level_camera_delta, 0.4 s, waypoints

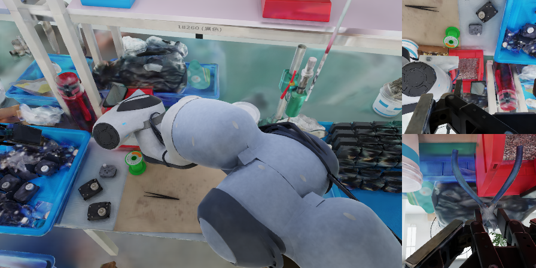R -211 629 663, 3 51 86, -100 -1 4, 26. L -362 400 307, 3 88 48, -100 2 3, 88. Camera 811, 0 77 63, 100 0 0

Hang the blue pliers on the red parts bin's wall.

R494516519502501499474 L500500500
